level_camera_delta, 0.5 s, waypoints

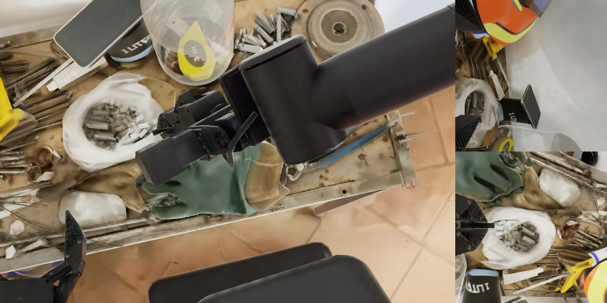R -92 904 186, -49 86 15, -39 -37 84, 7. L -283 859 60, -9 27 96, 100 4 8, 103. Camera 1034, 0 99 16, 100 0 0

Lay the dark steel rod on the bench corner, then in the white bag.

R418545516506498503493 L500500500
